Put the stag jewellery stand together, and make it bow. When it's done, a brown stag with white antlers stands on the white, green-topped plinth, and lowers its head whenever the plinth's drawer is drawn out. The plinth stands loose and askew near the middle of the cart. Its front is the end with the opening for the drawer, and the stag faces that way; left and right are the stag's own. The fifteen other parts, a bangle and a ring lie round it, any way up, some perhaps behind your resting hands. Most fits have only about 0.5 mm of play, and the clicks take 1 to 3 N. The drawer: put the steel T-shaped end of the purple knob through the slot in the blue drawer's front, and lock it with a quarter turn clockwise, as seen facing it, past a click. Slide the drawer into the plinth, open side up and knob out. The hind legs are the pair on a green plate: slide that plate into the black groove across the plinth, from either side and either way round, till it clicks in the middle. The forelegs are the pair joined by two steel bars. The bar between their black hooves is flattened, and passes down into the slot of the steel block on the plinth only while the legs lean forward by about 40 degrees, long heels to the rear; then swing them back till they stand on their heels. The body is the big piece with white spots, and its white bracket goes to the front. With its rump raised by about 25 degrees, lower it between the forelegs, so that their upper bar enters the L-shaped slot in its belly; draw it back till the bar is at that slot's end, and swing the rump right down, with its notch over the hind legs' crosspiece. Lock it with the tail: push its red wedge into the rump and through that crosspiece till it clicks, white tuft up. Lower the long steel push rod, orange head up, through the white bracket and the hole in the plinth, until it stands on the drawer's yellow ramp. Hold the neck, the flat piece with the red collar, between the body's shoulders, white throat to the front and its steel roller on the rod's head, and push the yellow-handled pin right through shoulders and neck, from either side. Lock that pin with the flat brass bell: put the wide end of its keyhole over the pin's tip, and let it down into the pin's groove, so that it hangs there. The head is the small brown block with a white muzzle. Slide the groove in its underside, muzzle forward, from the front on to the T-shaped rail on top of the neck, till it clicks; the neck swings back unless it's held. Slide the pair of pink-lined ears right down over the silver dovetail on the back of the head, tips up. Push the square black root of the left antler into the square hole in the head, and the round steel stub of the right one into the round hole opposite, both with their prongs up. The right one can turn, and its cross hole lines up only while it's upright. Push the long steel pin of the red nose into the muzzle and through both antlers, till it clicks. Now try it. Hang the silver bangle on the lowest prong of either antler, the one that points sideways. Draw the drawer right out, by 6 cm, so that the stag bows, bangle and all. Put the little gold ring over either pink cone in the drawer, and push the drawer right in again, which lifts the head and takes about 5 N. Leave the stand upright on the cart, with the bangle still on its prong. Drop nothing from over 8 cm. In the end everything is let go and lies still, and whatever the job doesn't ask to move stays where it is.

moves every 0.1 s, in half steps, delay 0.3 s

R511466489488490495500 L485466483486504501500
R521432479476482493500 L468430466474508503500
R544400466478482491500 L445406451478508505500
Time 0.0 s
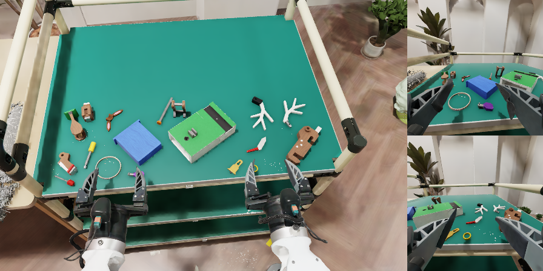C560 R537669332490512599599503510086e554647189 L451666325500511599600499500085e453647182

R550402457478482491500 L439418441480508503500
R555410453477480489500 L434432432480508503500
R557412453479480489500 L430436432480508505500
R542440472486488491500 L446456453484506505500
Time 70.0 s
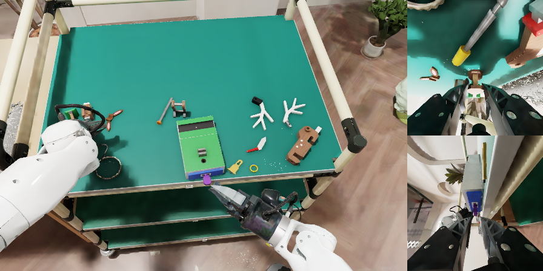C560 R504681321418497557496600499020e578644216 L416680362468571563411500454028e411605251

R515438477520512469500 L524404503494488464490
R513440481520510469500 L532410500494488464490
R511444487518512469500 L546422496494490464490
R509444490518512469500 L550428495494488464490
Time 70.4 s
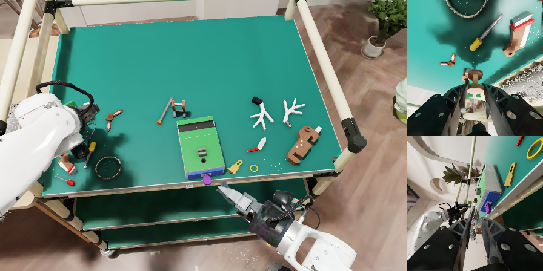C560 R508670316424508564519598511020e586641204 L419665360479580557415514449028e406600250

R506450492518510471500 L556442493494488466490
R506454496517510473500e503494480 L558450493494490468490
R504470498511508483500e497498486 L544466494495494478490
R502470502511508485500 L546468494497494478490
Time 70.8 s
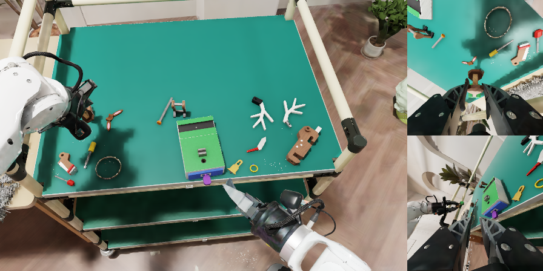C560 R511660314432517572543588520020e591637198 L429652358497587550426531441027e405596251

R504470504515510477500 L561470489493492474490
R498472502513506483500 L550476493495492478490
R496478502511506483500 L551482491495492478490
R500478508513510475500 L561484485494492472490
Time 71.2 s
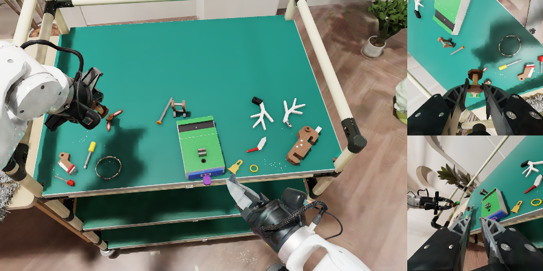C560 R512654315441521578559577525020e592637196 L440646356511588546436541435027e406596252

R496476506511506483500 L555484489495494478490
R491476510511506483500 L555488489493494478490
R495480514513510477500 L567490486494492472490
R491480510513506483500 L555492489495492476490
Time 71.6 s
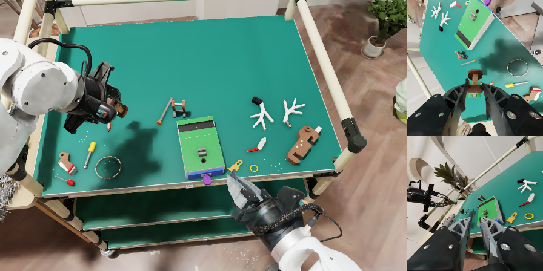C560 R512651316449523583572564527020e592637197 L452643353524587543447548430027e407597252

R489486511513506483500 L555496489493494476490
R493488518513510477500 L565496487492492472490
R491490514509506482500 L553498489495494478490
R489494517511506481500 L553500489495492476490
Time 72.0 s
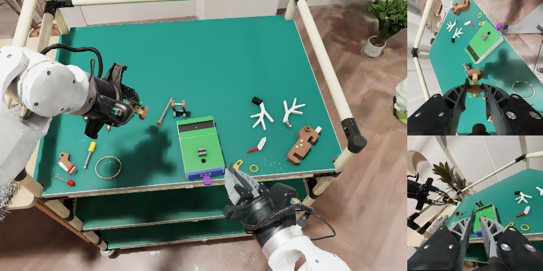C560 R512648318457523587582549528020e590638199 L463642350537584540460553425027e409600252

R491498526515510473500 L563500485492490470490
R487500517509506482500 L547504489493494478490
R487504519511506483500 L545506490493494476490
R488508529515510473500 L557506489492490468490
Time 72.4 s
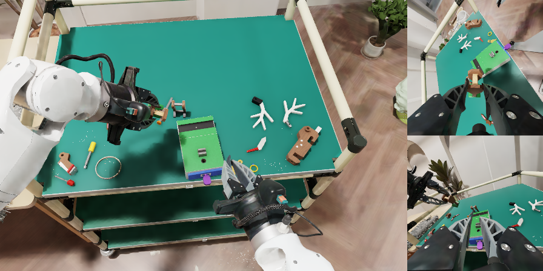C560 R511646322466521592591532526020e587641204 L475642347550578538474555421027e410604251

R482514535516512471500 L561514485490490463490
R480518539516512469500 L555514487490490463490
R478524539516510471500 L541516490490488465490
R480524535513508475500 L528514492490490471490
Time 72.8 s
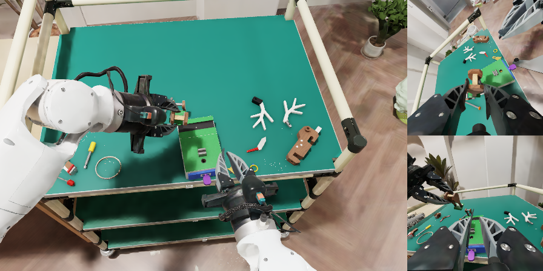C560 R509647327476516596597513522020e582643210 L486644345563568537490554417027e412610249

R485520527511508481500 L518512495491492477490
R489516521507506486500e469508516 L510508501495494482490
R489514517505504490500 L504508502497496486490
R493512516504504492500 L500506504497496488490
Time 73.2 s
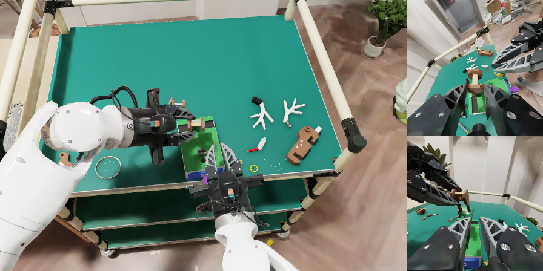C560 R506651335486510599598490515020e574645217 L494647342575555537507549413027e414618246

R493510514504502492500 L500502504497496490490
R493508512504502492500 L500502504496496492490
R495508510504504494500 L500502504497496490490
R493508510504502494500 L500502504499496490490e511516491
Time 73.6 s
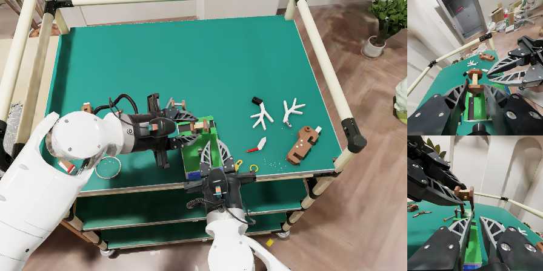C560 R504654338490507599598482511020e570646220 L496648342579549538514545412027e416621244

R494506508 L500504504498496494490
R496502506
L496498504
L496498504
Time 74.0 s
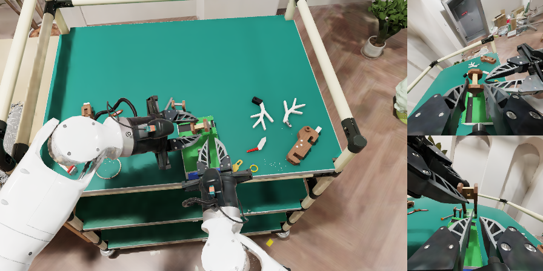C560 R503656340492505600597477509020e568646222 L497649342581545538518543412027e417623243

L496498504
hold
hold
hold
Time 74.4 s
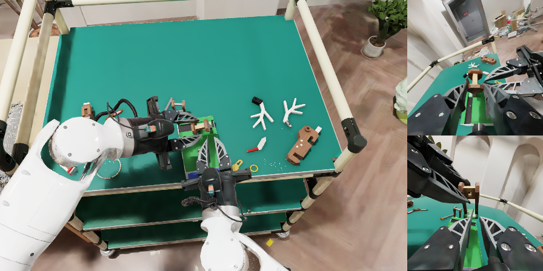C560 R503656341492505600597476509020e567646223 L497649342581544539519543412027e417623242

hold
R501500514500502500500
R501500524
R503498524
R505498522
R503500520
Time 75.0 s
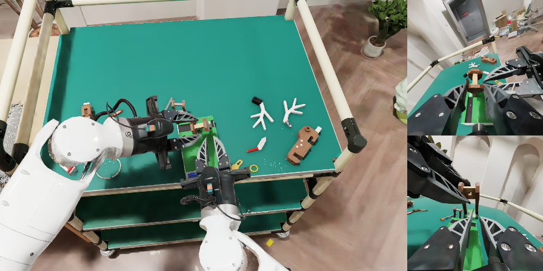C560 R503656342492504600597477509020e566646223 L496649342581544539519542412027e417623242

R503500518
R503500512
R503498512
R501500514
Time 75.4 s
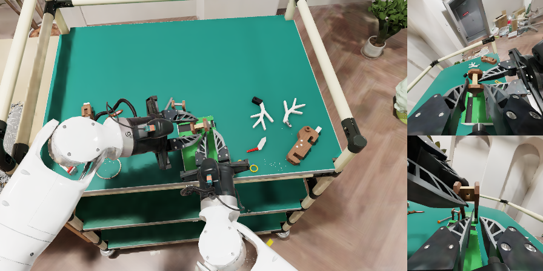C560 R503656346492504600597476509020e565646226 L496649342581544539519542412027e417623242

R501500514
R502500508502502500480
R502500504502502500480
R502500502500500500493
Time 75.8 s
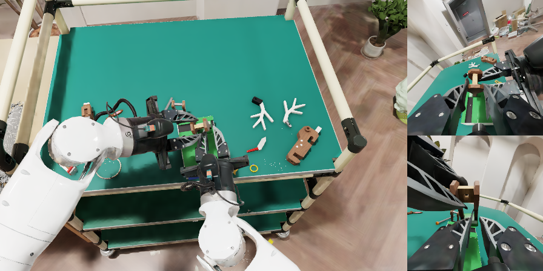C560 R503656348492504600597476509020e564646228 L496649342581544539519542412027e417623242

R502500502500500500494
R502500500500500500494
R502500500500500500494
hold
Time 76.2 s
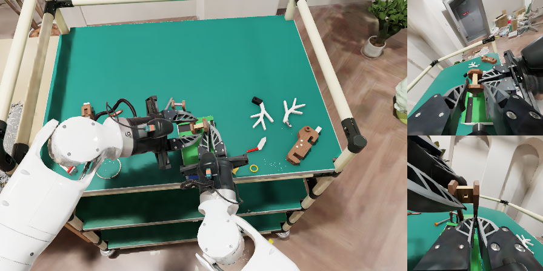C560 R503656349493503600597477508007e563646228 L496649343581544539519542412027e417623242

hold
hold
hold
L500500498500500500514
L500500498500500500513
L500500498500500500511
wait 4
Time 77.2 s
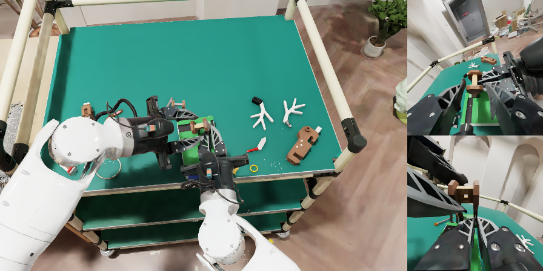C560 R503656349492503600597476508007e564646228 L497649342581544539519542412039e417624242

L480498497498496498494
L460494492496494498494
R504494504492496504494 L452502499488484493500
R508490506482492505494 L458512504483478489500
R523496517478492507494 L463536512481476489492
R533508528475490511494 L463552520480478491492
R529506524484494507494 L475542515486484493495
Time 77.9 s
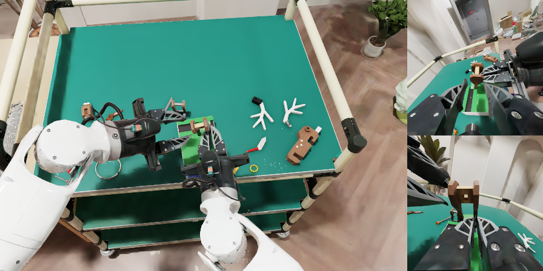C560 R503656350490509599597478511007e565645228 L489649342579544543528536411034e414624239

R533512528488498503494 L481544517490486493488
R534534532482498505494 L479554523488484491488
R546536537482500505494 L479558523486484491494
R538536534482500505494 L487552523486484491500
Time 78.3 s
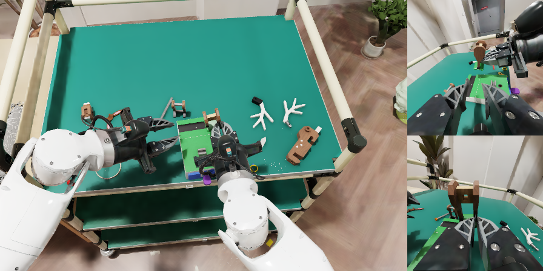C560 R508659354484523596597486520007e570644230 L483657345575544549542524413024e415627237

R532536532482502503494 L491546524486484493500
R529530528486502503494 L495540520488486493500
R521524523488502503494 L495528518492490496500
R513516515492502502494 L497516512496494498500
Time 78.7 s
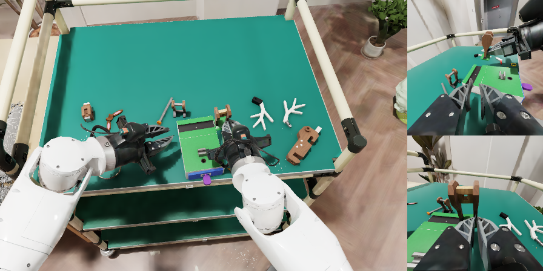C560 R515667360482535592597493522007e571642233 L479668349572545553553514416015e419629237

R503508510494502502494 L503510514496494496500
R498510506492502502494 L507512514494492496500
R498510506492502502494 L507512512494492496500
R498508506492504502494 L505508510496492496500
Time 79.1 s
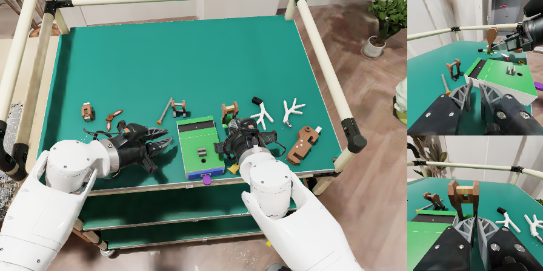C560 R519671364483542589598497521007e570641237 L478674352570546555558508419015e422629239

R498508506492504502494 L503510510496492496500
R496506506494502502494 L506512508494494496500
R500506506494502502494 L506514508494494496500
R500504504 L503504510
